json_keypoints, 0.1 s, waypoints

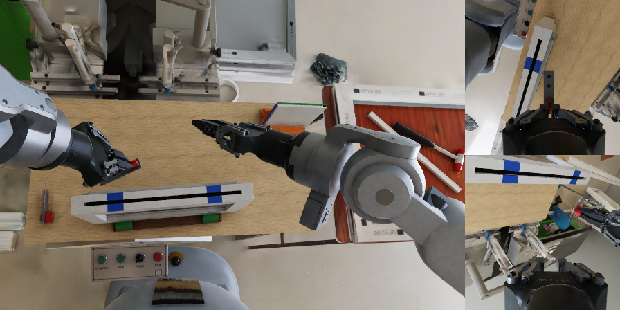R 351 -28 518, 42 72 -54, -35 68 64, 21. L 286 91 475, 8 -40 -91, 91 40 -9, 6. Camera 142 9 1068, 27 -15 -95, 0 -99 16
{"right": {"points": [300.3, -115.1, 583.5, 358.0, -42.1, 505.2, 344.0, -14.3, 531.3]}, "left": {"points": [276.4, 139.0, 584.5, 298.2, 96.3, 473.7, 274.7, 85.9, 476.1]}}

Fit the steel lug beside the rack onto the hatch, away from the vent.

{"right": {"points": [300.5, -115.3, 583.8, 358.3, -42.2, 505.4, 343.9, -14.1, 531.9]}, "left": {"points": [266.5, 139.0, 583.1, 283.9, 100.2, 470.4, 265.1, 93.4, 471.6]}}
